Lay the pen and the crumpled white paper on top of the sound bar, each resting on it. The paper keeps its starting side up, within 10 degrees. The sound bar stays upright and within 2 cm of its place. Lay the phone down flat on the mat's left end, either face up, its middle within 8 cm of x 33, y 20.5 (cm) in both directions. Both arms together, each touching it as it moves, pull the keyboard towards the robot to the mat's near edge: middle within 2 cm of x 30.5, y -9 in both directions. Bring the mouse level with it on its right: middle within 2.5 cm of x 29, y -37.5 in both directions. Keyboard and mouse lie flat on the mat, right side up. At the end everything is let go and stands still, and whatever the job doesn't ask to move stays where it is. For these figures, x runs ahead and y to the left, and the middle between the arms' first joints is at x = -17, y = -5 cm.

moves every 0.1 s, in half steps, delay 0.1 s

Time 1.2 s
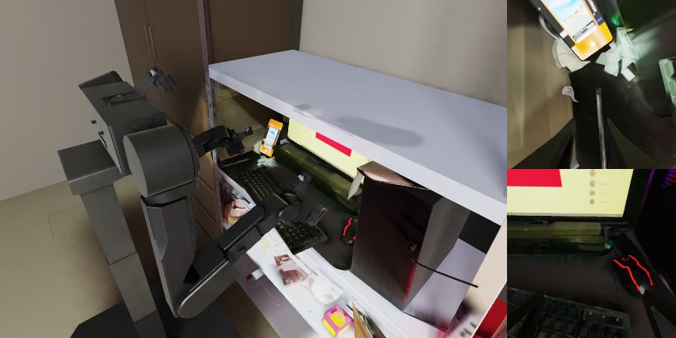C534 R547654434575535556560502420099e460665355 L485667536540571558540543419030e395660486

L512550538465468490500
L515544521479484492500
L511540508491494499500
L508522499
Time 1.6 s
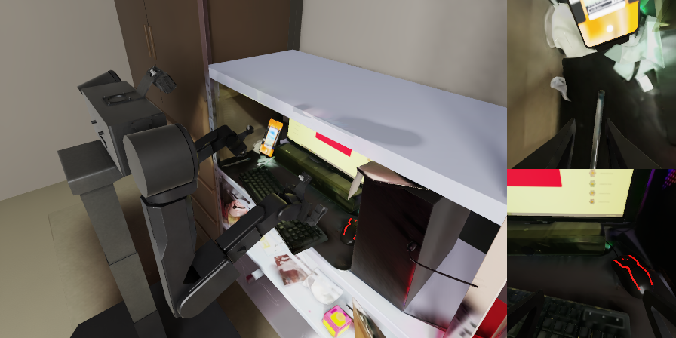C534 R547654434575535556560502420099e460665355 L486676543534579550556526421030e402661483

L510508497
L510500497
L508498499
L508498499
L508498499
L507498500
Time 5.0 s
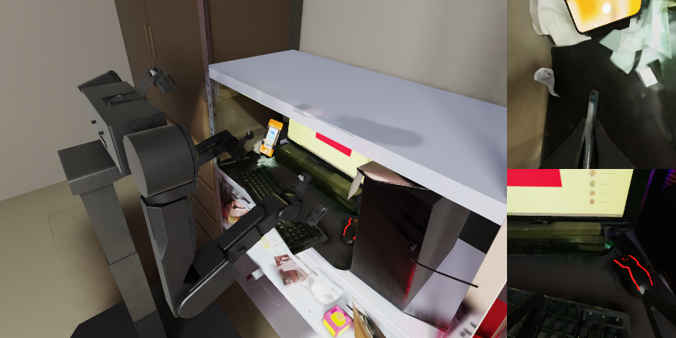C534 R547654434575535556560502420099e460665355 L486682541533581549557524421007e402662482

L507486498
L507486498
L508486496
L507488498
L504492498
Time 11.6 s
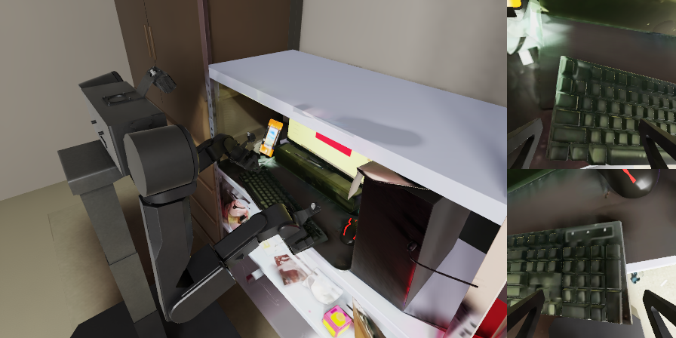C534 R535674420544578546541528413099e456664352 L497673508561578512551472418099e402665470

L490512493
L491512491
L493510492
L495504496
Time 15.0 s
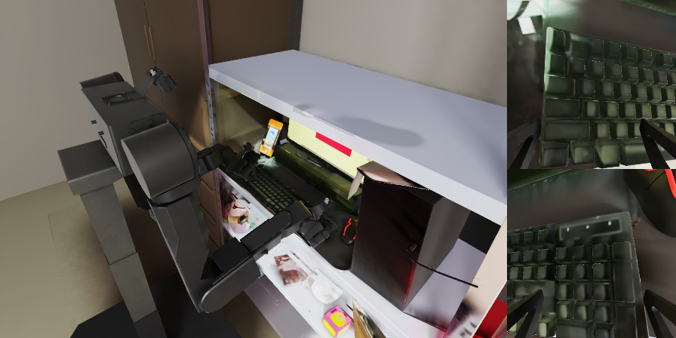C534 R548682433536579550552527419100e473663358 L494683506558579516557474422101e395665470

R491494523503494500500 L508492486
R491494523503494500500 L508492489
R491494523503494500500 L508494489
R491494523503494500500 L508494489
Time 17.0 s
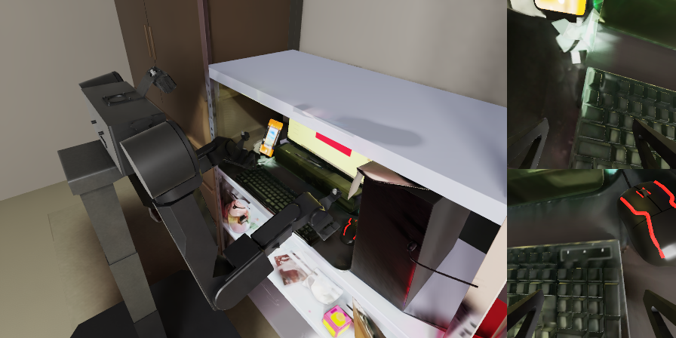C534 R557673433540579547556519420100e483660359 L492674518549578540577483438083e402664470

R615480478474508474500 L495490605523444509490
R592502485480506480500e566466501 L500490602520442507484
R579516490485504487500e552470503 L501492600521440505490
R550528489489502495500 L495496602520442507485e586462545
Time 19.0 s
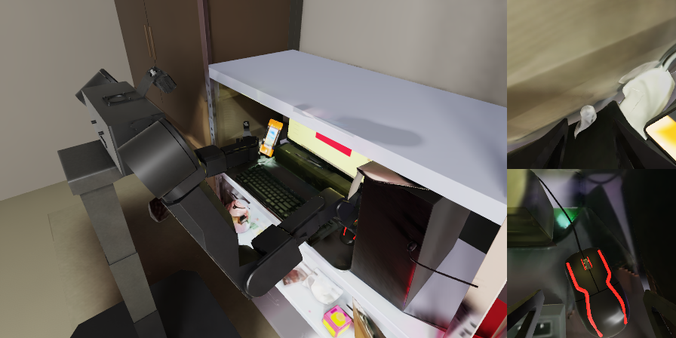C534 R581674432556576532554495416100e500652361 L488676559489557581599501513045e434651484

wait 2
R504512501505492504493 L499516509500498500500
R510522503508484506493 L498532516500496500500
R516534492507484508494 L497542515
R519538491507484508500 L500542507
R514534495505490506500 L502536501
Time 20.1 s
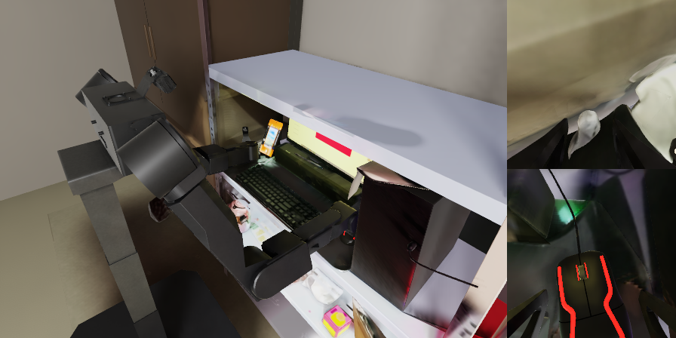C534 R586682432548576545566503425091e504649359 L487685564487558581599500516045e435649486

R494508508502500501487 L506502499499500502484
R494504508502498501460 L506500499500502500469
R491504509502498501467 L504502498500502500478
R492504507500500503477 L502502497500502500482
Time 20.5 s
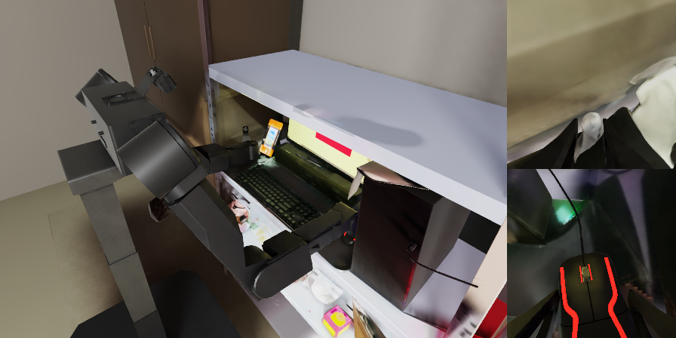C534 R586683432548576545566503425068e504649359 L487685564487558581599500516025e436648487

R492506507500500503477 L501502496500500500482
R494504508502498501477 L500502497500500500482
R490492503 L506484492
R487482498 L511466485
R487476498 L512456487
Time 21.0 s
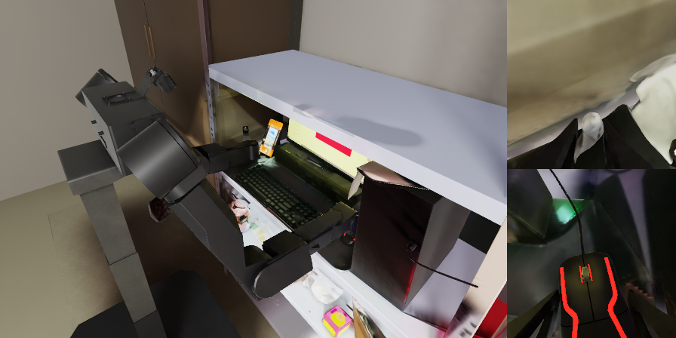C534 R585682432547576545566503425068e504649359 L488684563486559579599501516025e436648487

R490476497 L513458489e496496512
R494480498 L508474496e495498511
R498486499 L502486504
R501490498 L497496500
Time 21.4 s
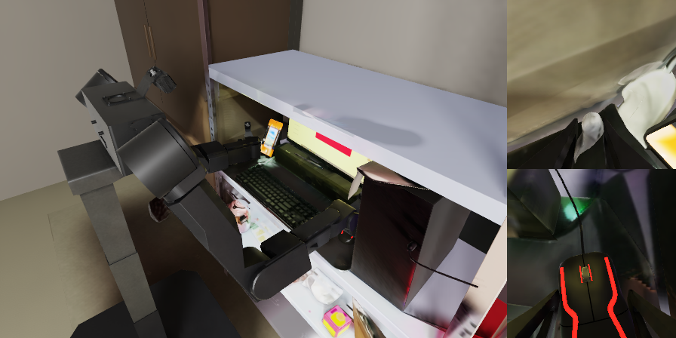C534 R583681432546577545567504426068e503649358 L490678561487558580599501516025e436648489

R500492497
R501492496
R500490497
R500492497
R501494498
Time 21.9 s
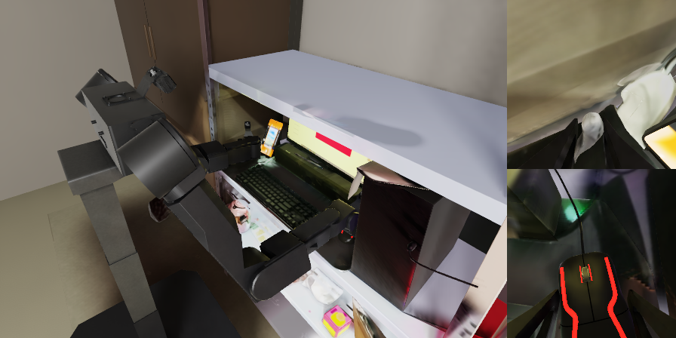C534 R583680432546576545567504426068e503650358 L490678561487558580599500516025e436648489

hold
hold
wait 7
R487500483500510500490 L512488487500510500490
R474500468500520500490 L526474474500520500490
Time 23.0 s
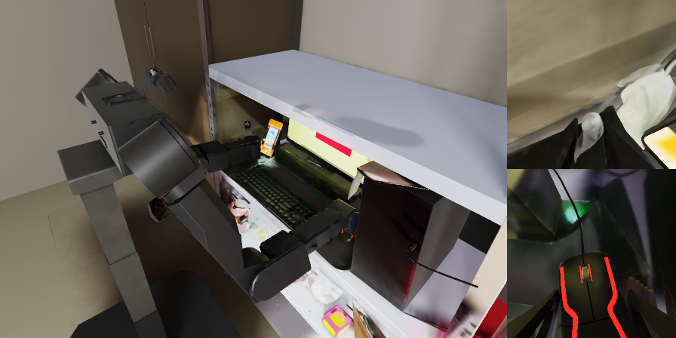C534 R583679431547576545565504424068e502650357 L490677561488558580599500515025e435648489

R454502461500524500490 L552448456503536500490
R445500467503526500490 L570430442504546498490
R441496479506524499490 L585424438505552496490
R445496480506522499490 L592428438504554495490
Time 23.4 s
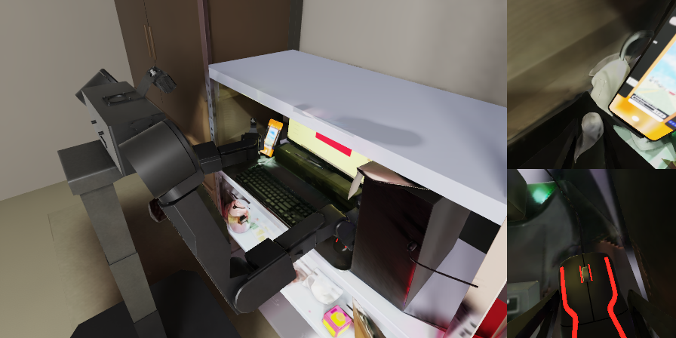C534 R577680420555577533549502413068e493655353 L500669552508559580599502489025e430650491

R461504489504514498490 L602444445504554495490
R474512498503508500490 L609460453502552497490
R485518507 L610474464501546498490
R490520510 L614472476502542497490
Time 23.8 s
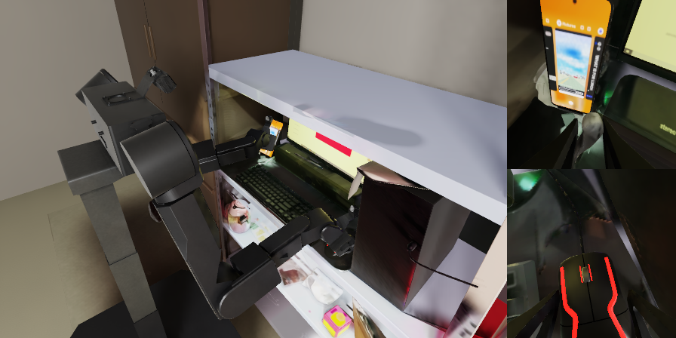C534 R571681415559576528540503408068e485658352 L519662540538559571588501452025e430649493

R490518510 L594484487501532498490
R490516510 L572504486499524502490
R490514510 L547516487499514502490
R492514511 L533518489497506500490
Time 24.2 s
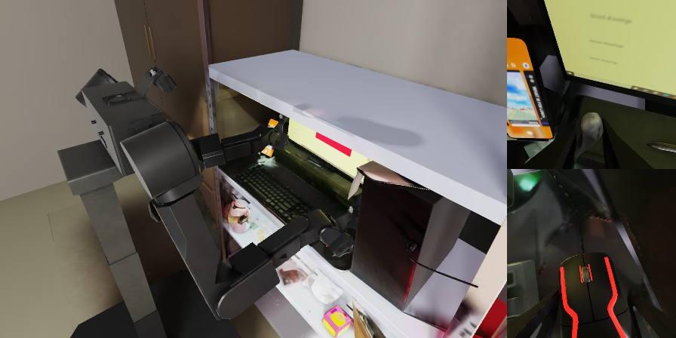C534 R571682415559575528540503408068e484658352 L534660539553557563576501435024e435644496

R491514509 L524518490
R492512511 L520516493e515488503
R494508508 L519504491e514486505
R498506503 L515500493
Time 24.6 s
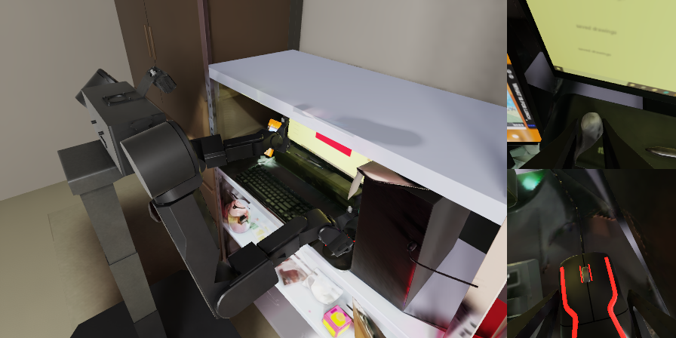C534 R570682416559575529540504408068e483659353 L536663538554557561575500434024e436643495

R500506500499500502516 L510500500499502502534
R500504500500500500516 L510500500499502502534
R499502502500500500513 L508500499499500502527
L507498500500500500507
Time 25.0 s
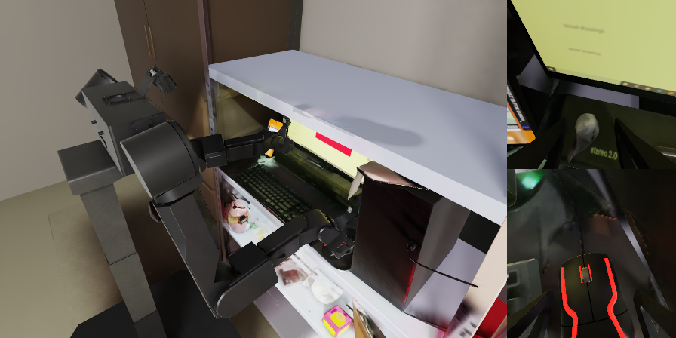C534 R570682417559575529540504408081e483659353 L537664537555558561574500433052e437643496

L507498498
hold
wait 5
R495480496 L495480494
R490458493 L490460490
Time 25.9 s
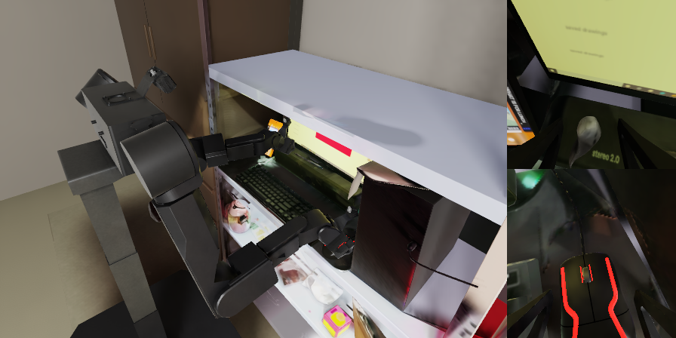C534 R570683416558576528540504408081e483659353 L537664538554558561575500433056e437642496

R482432487 L471444492508502493500
R477414481503500492500 L452438502514500488500
R464418469501500491500 L412462522523498485511
R455424457500500493500 L389490530530500480511
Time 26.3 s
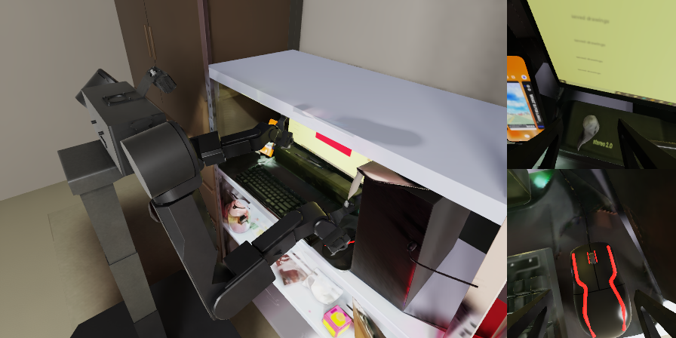C534 R564675415556578529539505408081e481659351 L533653537557552563574500433058e433644498

R464438461500498493500 L396504555534500478527
R480448473500498490500 L413502575532498476522
R495464486500500493500 L446498587523496482524
R501476491500500493500 L469500586518496489514
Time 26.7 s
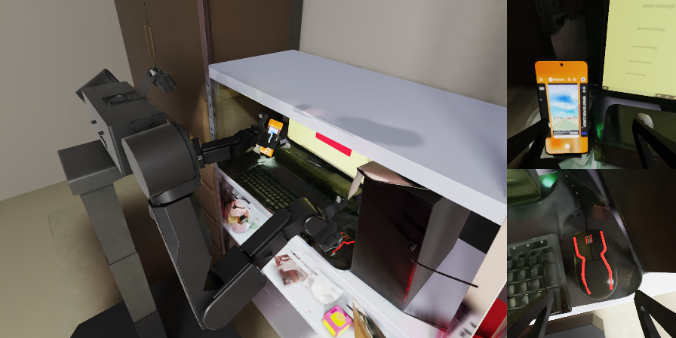C534 R556667410556577529540505408081e477659346 L518652547565526571573503432089e415650500

R505484489 L490516562510496497508
R504486491e513490479 L499520546502494504500
R504486491e513490479 L502500528
R503486492 L498492516
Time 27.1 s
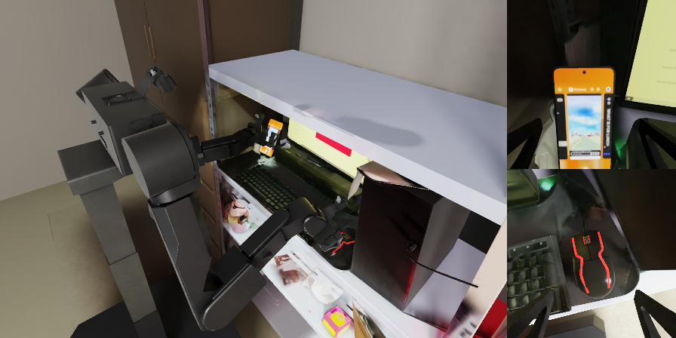C534 R557666409558577528538505408081e477659346 L518654556565520573574505433099e413649503

R498492499 L493496510
L491500509
L491500509
L492500507
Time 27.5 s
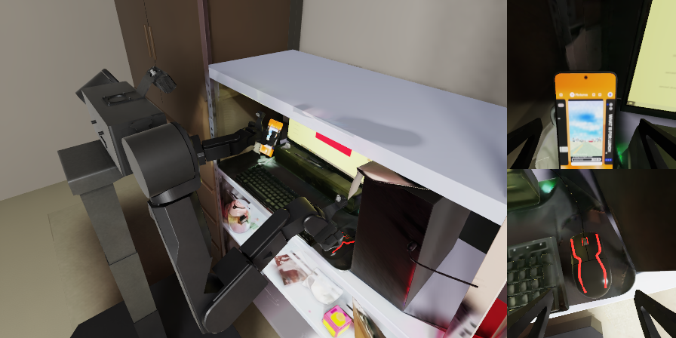C534 R557665409558576528539504408081e478658344 L518654557565520574574505433099e414649503

L494500505
L495500504
L496500502
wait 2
L507500515
L517500527
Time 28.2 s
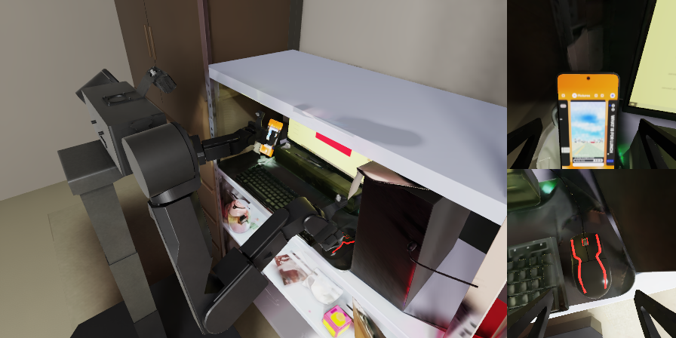C534 R557665409559576528540504408081e478658344 L518653558565520574575505434099e414648503

L523504536498498499500
L526498536
L523504526
L523508516
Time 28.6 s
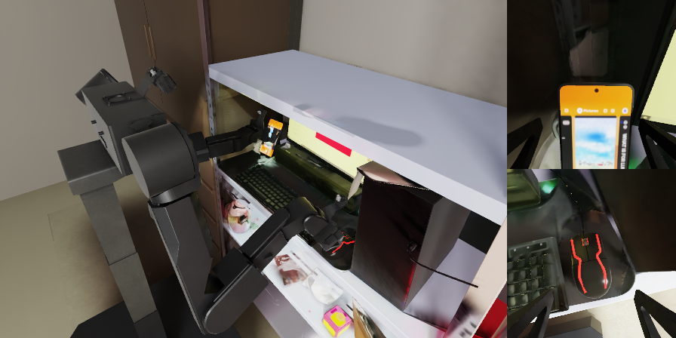C534 R557665409559576528540504408081e478658343 L520654565564519575575505434099e417646506

L518506503497500500460
L514500495497500500460
L510500493498500499473
L509498494498500499479
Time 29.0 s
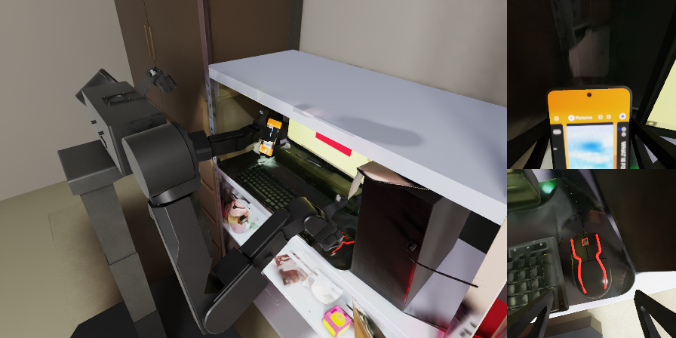C534 R557665409559576528540504408081e478658343 L522655566564519574575505434079e419644506

L509500494498500499479
L509500494498500499479
L508490499
L506480505
L506464509
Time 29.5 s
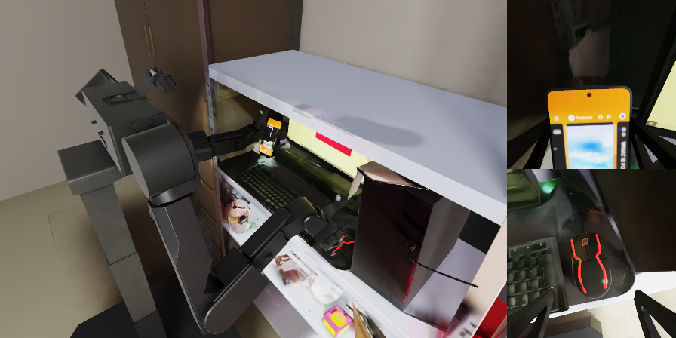C534 R557665409559576528540504408081e478658343 L522655566564520574575505434079e419644506

L508450513
L507446515
L500500500500500500490
hold
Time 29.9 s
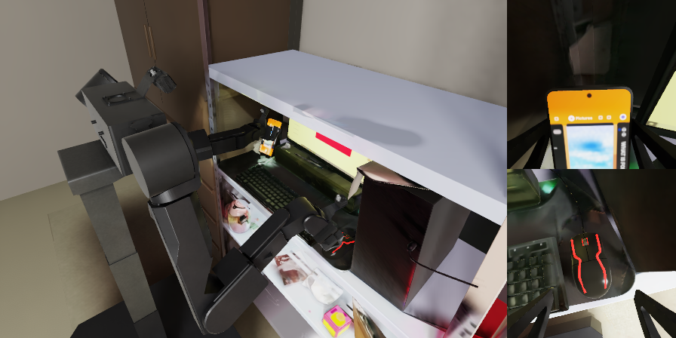C534 R557665409559576528540504408081e478658343 L522654567563524574576504435079e420644507

hold
hold
hold
hold
hold
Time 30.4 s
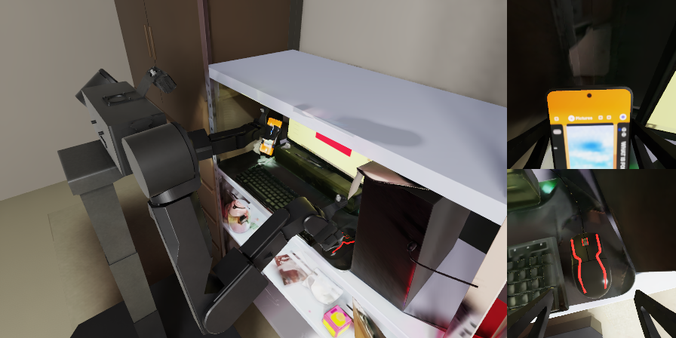C534 R557665409559576528540504408081e478658343 L522654567563523574576504435079e420644507

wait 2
L503494500
L504490498
L506488495502502497490
L508486496
L508484496504500498490
L510478497
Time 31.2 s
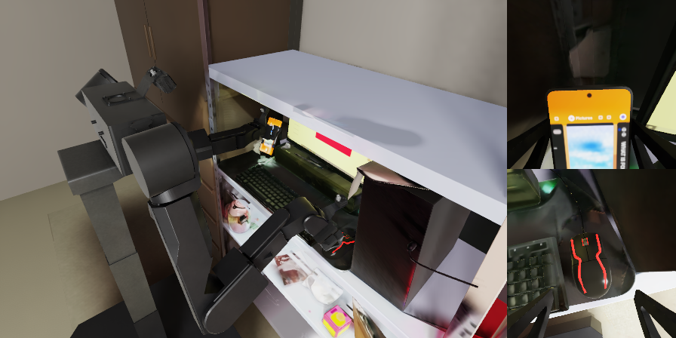C534 R557665409559576528540504408081e478658343 L522653567563522574576504435079e420644507

L512470497
L514460498
L516450499504502495490
L517442500506504495490
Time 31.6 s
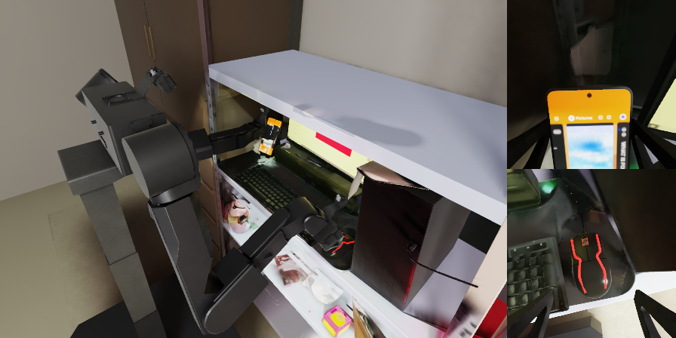C534 R557665409559576528540504408081e478658343 L522653567562524575576504435079e420643507

L514448501506504495490
L511460498506502495490
L507468500505502496490
L508470499
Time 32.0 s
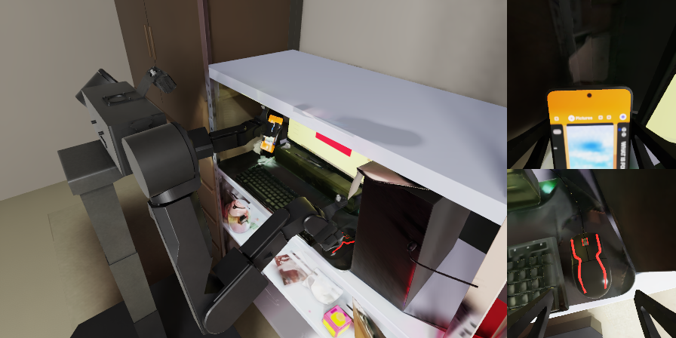C534 R557665409559576528540504408081e478658343 L523650567563523574576503435079e421643508

L507470500
L507470500
L506474502
L503484502
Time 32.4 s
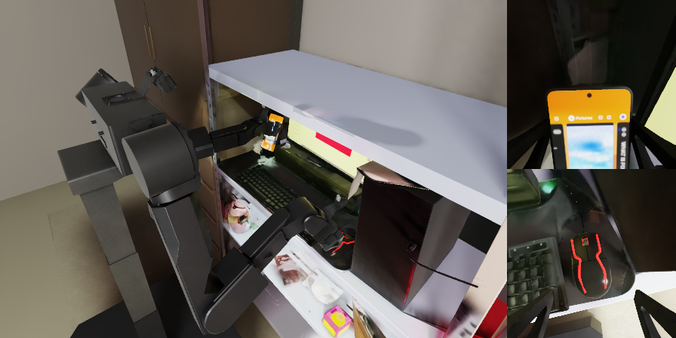C534 R557665409559576528540504408081e478658343 L524648567564521574575503434079e421643508

L499494502
hold
hold
hold
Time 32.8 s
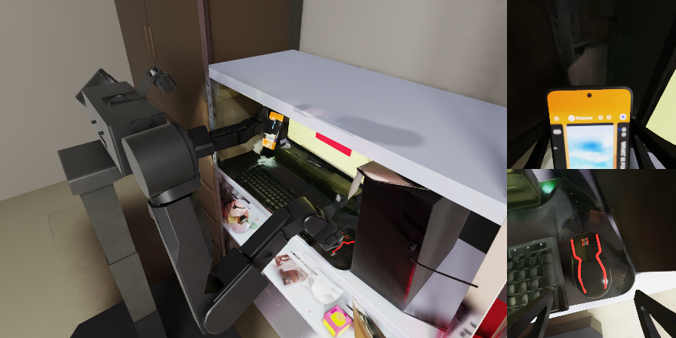C534 R557665409559576528540504408081e478658343 L524646567564520574575503434079e421642509

hold
L483508490490498507490
L465514480482498514490
L438518462472498522490
L415538450459496529490
L410546444459496529490
